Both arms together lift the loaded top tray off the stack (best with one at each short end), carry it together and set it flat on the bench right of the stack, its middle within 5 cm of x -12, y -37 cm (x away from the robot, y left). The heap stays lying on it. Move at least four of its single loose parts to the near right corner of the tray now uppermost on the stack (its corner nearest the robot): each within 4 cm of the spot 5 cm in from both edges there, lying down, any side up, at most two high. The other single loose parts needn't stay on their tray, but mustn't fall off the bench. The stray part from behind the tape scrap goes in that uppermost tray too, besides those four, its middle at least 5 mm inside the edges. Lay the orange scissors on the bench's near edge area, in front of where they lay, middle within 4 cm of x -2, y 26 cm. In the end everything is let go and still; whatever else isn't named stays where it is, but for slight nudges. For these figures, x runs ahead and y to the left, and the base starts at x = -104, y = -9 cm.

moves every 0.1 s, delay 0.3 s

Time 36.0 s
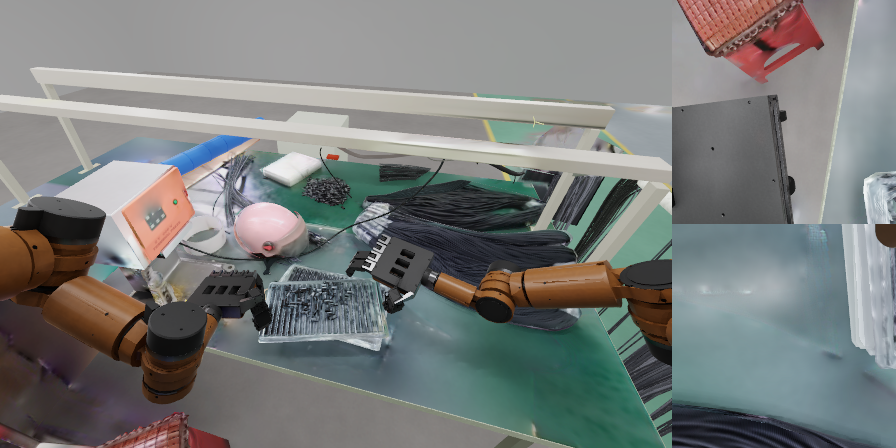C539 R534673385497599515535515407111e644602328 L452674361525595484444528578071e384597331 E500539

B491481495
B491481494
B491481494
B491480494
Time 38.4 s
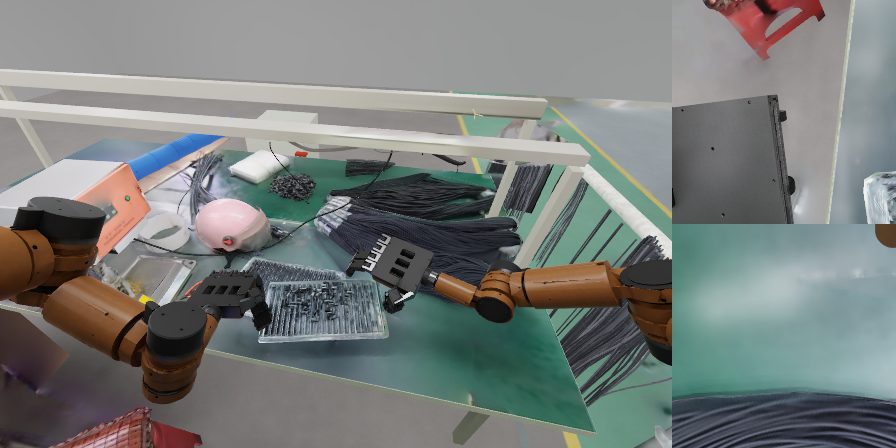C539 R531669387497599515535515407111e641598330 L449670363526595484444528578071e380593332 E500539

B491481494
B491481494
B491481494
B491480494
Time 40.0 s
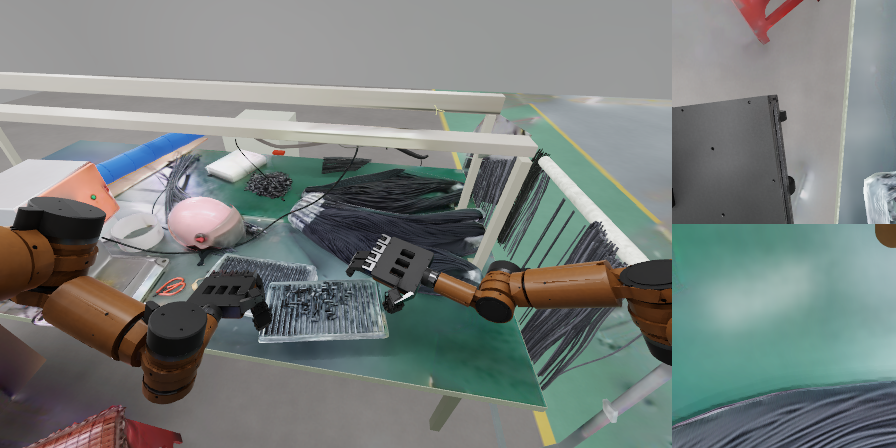C539 R531672385497599515532515407111e639600326 L448672363525595483446528579071e379595335 E500539

B491481494
B491481494
B491481494
B491481494
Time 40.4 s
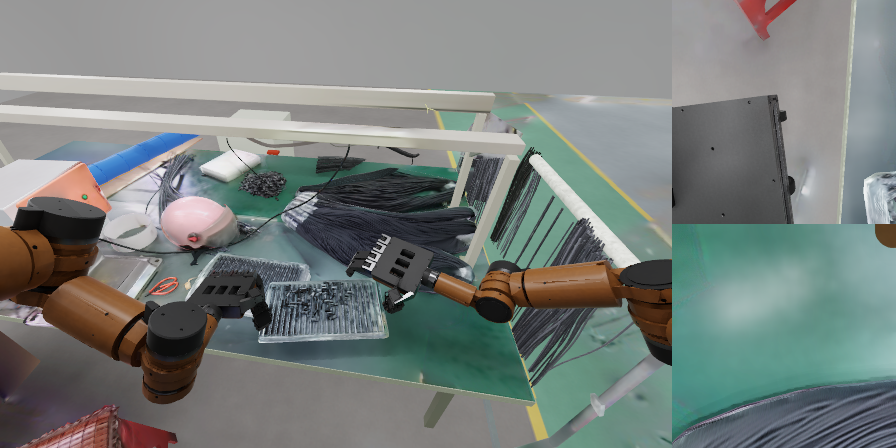C539 R534669388497599515534515407111e643597330 L451669364525595483444528578071e383592334 E500539

B491481494
B491480494
B491480493
B491480494
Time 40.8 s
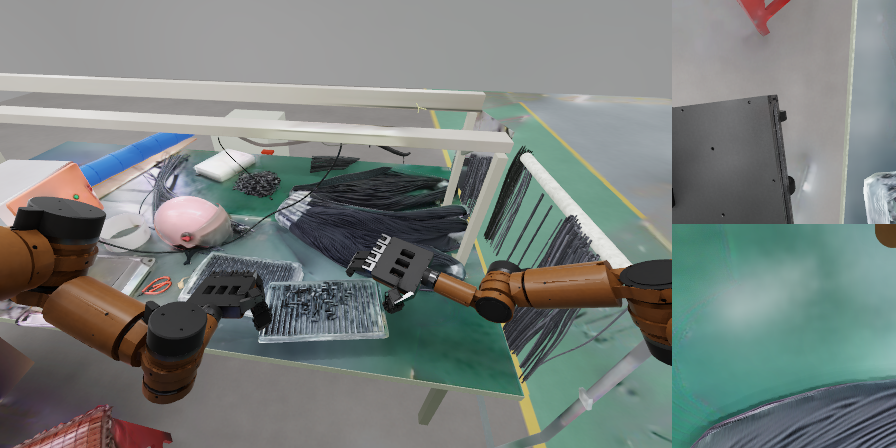C539 R533670387497599515534515407111e642599329 L450670364525595483445528578071e382594334 E500539

B491481494
B491481494
B491481494
B491481494
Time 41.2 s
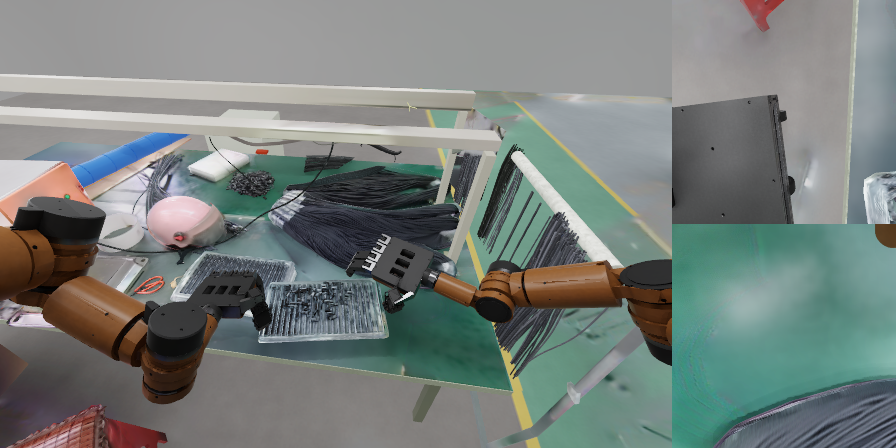C539 R533674385497599515534515407111e642602328 L450674362525595483445528578071e382597332 E500539

B491481494
B491480494
B491480494
B491480494
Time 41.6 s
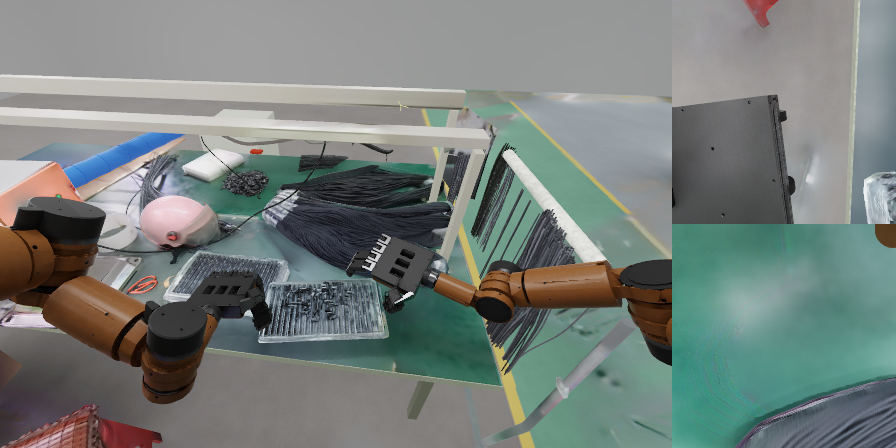C539 R530672386497599515535515407111e639600329 L448672362525595484444528578071e379595332 E500539

B491481494
B491481494
B491481494
B491481493
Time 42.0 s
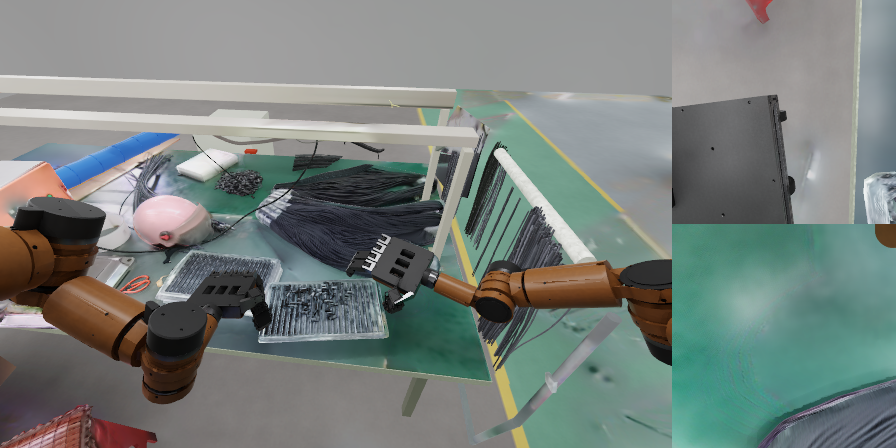C539 R531670386497599515534515407111e640599329 L448670362525595483444528578071e379594333 E500539

B491481494
B493485495
B495489496
B496494498
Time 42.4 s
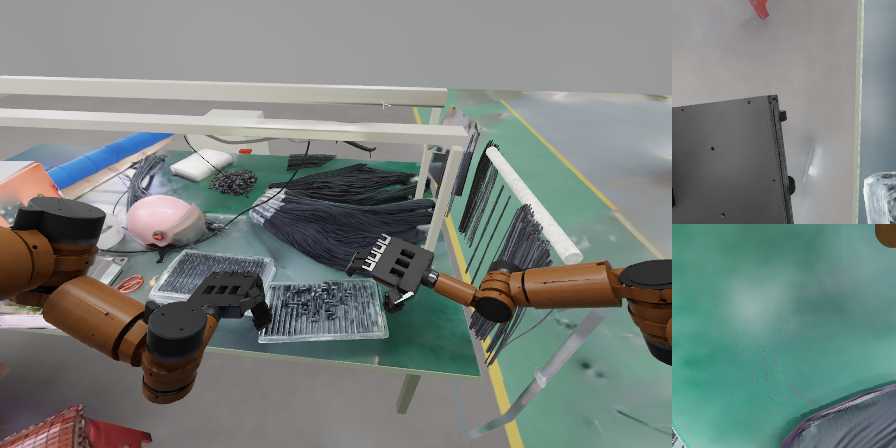C540 R528672383497599515533515407111e636601324 L445673361525595483446528579071e375596332 E500539

hold
hold
hold
hold
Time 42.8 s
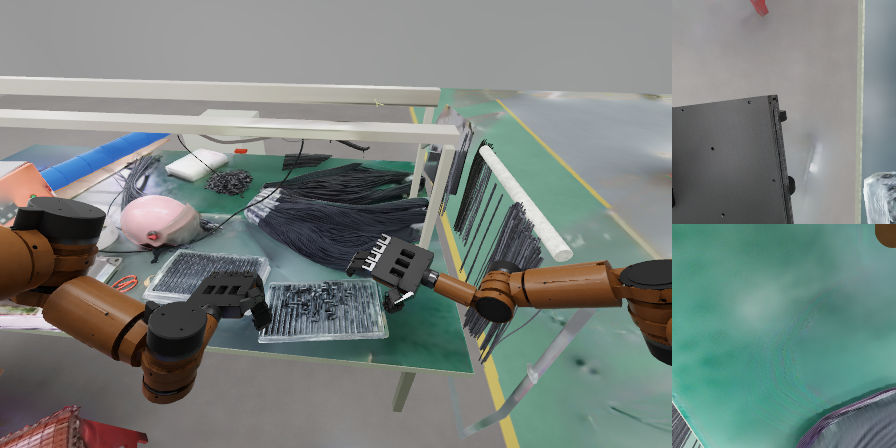C539 R530666385497599515534515407111e639595328 L447667361525595483444528578071e379590332 E500539

hold
R499505498 L501505499
R499511497 L501511498
R499509497 L500509497
R500508498 L500508497
R500510498 L501510498
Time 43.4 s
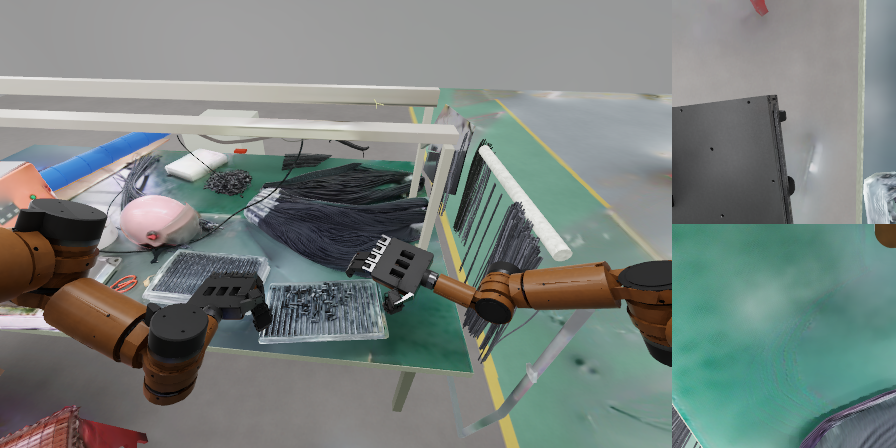C539 R530668385497599515534515407111e638596328 L447668361525595484444528578071e379591331 E500539

R499509497 L501510498
R499508497 L501509498
R499508498 L501508498
R499508498 L501507498
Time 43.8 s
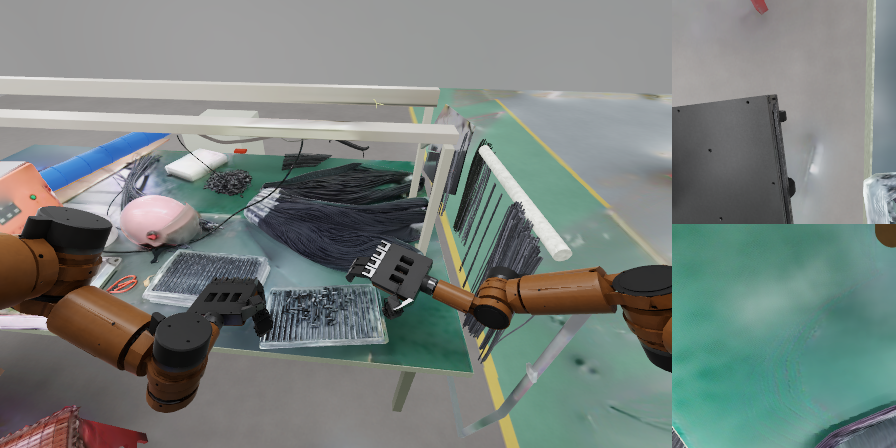C539 R530672384497599515534515407111e636598327 L447673360526595484444528578071e379594329 E500539

R499507498 L501506499
R499506498 L501506499
R499505499 L500506499
R499505499 L500505500
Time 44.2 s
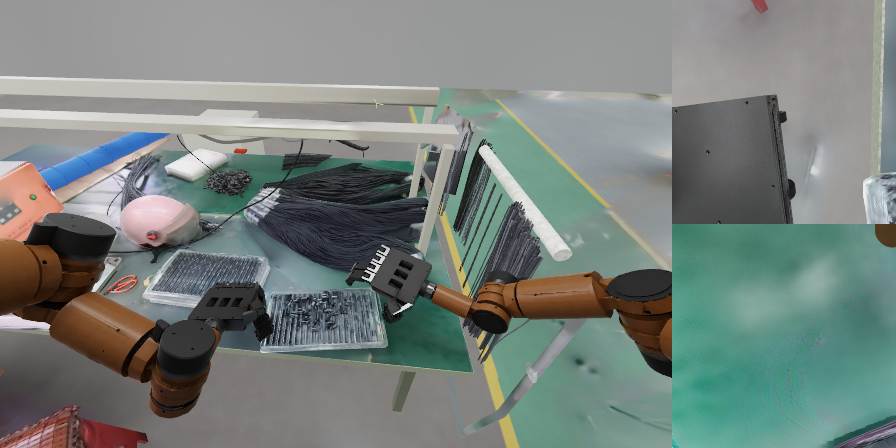C539 R530676384497599515534515407111e634600326 L447676360525595484444528578071e380596328 E500539

R500505499 L501504500
R500504500 L501504500
R499503500 L501504500
R499503499 L501502500
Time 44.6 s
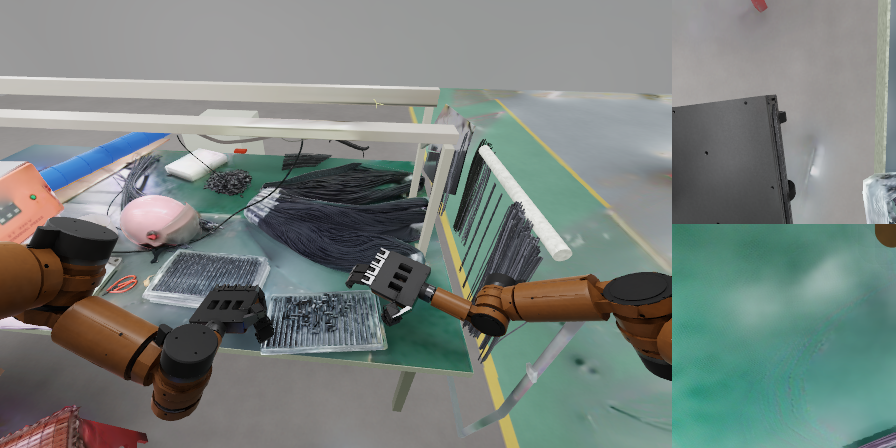C539 R530678383497599515534515407111e633601325 L447679359525595483444528578071e380597327 E500539

R499503499 L501502500
R499502500 L501503500
R499502500 L500502500
R499502499e500505496 L500502500
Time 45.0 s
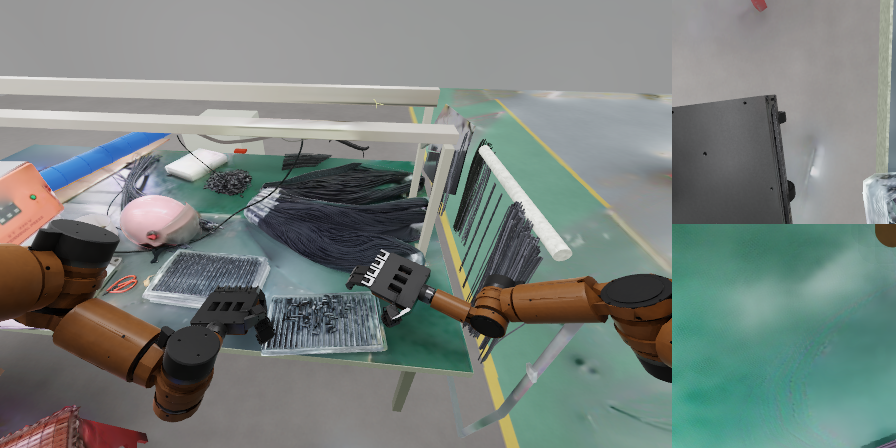C539 R530680383497599515534515407111e632602325 L447680360525595483444528578071e380598327 E500539

R499502499e501504496 L501502500
R499502500 L501502500
R500502500 L501502500
R500502499 L501502500
